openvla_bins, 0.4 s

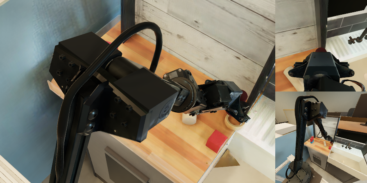R 187 17 668, 64 2 77, 54 70 -47, 27. Camera 657, 0 -55 -83

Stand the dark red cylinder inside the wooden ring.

131 134 134 127 127 135 0
